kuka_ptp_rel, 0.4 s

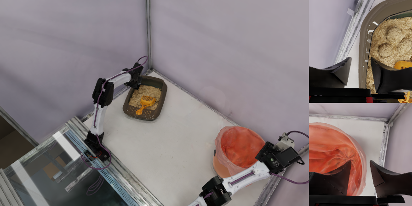R joints -24 125 134 -57 -26 -19, 518 -462 237, 73 16 -66, 14 -99 -8, 52. L joints 14 122 100 -40 -22 -6, 461 481 84, 33 46 -82, 47 -84 -28, 55. Camera -155 -346 1200, 44 42 -79, 69 -72 0

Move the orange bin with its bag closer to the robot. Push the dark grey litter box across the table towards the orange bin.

R: PTP_REL {A1 0.06, A2 -0.57, A3 -1.83, A4 1.26, A5 0.03, A6 0.04}
R: GRIP(50.5)
L: PTP_REL {A1 -0.11, A2 0.58, A3 -1.80, A4 2.34, A5 -1.18, A6 0.73}
L: GRIP(55.4)
